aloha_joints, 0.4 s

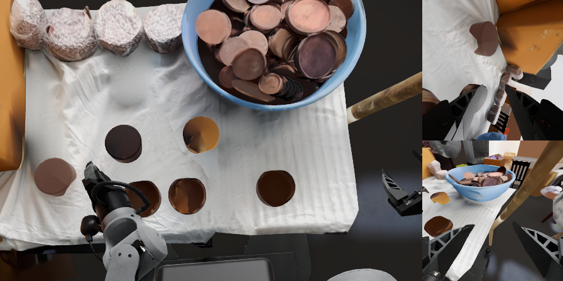R joints -124 -78 153 -122 0 28 80, 264 -408 180, 77 29 -57, 38 -92 4, 82. L joints 137 -89 -76 -136 -92 -44 23, 302 248 109, 75 42 -51, 36 39 85, 47. Camera 109 0 1067, 25 -2 -97, -6 -100 0
[2.383, -1.548, -1.323, -2.373, -1.612, -0.773, 0.407, 0.57, -2.158, -1.357, 2.677, -2.127, 0.007, 0.485, 1.398, 1.00]

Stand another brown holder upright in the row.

[2.490, -1.619, -1.409, -2.383, -1.528, -0.804, 0.416, 0.57, -2.158, -1.357, 2.677, -2.127, 0.007, 0.485, 1.398, 1.00]
